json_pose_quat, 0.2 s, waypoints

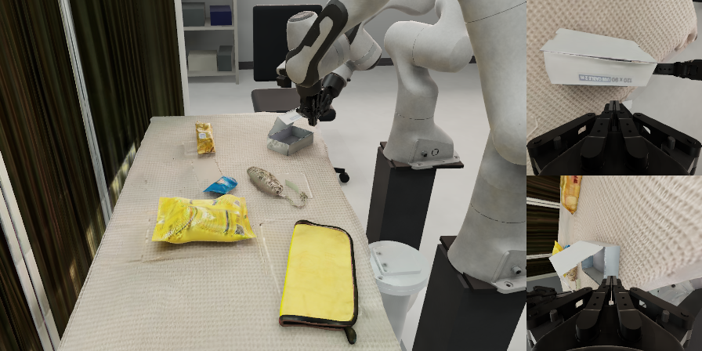R 264 -423 62, 50 62 -61, -40 -46 -80, 1. L 291 -302 104, -17 -21 -96, -61 -74 27, 1. Camera 507 967 641, -4 -87 -50, -100 5 0
{"right": {"position": [0.264, -0.423, 0.062], "rotation": [0.420, -0.841, 0.309, -0.145], "gripper": 0.001}, "left": {"position": [0.291, -0.302, 0.104], "rotation": [0.127, 0.932, -0.335, -0.047], "gripper": 0.001}}

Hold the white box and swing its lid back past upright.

{"right": {"position": [0.269, -0.417, 0.066], "rotation": [0.426, -0.837, 0.305, -0.155], "gripper": 0.000}, "left": {"position": [0.293, -0.292, 0.094], "rotation": [0.137, 0.930, -0.338, -0.049], "gripper": 0.000}}
